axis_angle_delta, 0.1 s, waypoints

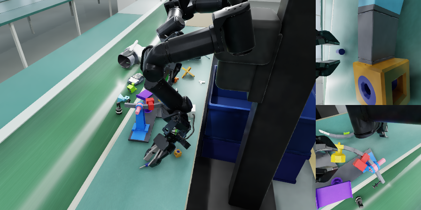R 275 29 224, 21 40 -89, 89 -45 1, 33. L 263 346 27, 53 54 -66, -71 70 0, 33. Camera 52 989 788, 21 -79 -57, -97 -26 0

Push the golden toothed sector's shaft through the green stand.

right position: -0.8 -4.0 -1.0; rotation: -0.80 -0.49 0.34 5.7; gripper: 4.4
left position: -1.2 -1.5 1.5; rotation: -0.59 -0.81 0.00 0.3; gripper: 3.3
